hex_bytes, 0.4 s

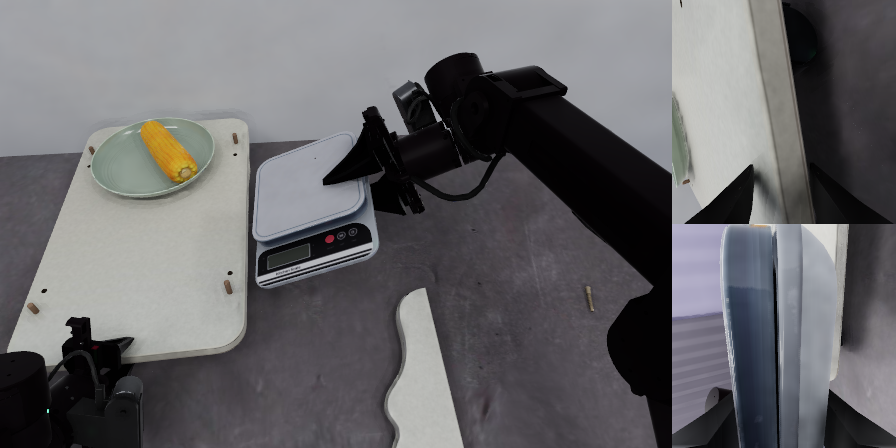R 4 394 404, -90 43 -8, 43 90 1, 38. L -263 536 260, 13 54 83, -8 84 -53, 31. Camera 605, 0 75 66, 100 0 0

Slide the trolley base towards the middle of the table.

800800800800800800FFF8C681C7F77DE7F8814FE7
